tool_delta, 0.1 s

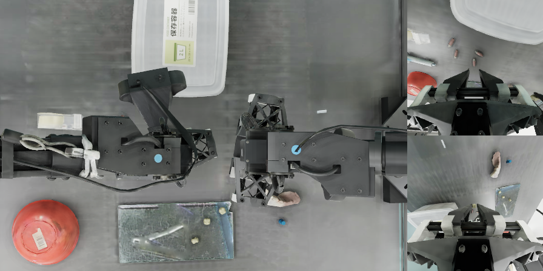R 127 734 -13, -1 100 -1, -17 -1 -99, 10. L 0 801 -20, -1 100 0, 98 1 21, 25. Camera 859, 8 100 1, 100 -8 0

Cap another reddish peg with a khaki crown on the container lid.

R500500500500500500490 L500500505500500500501
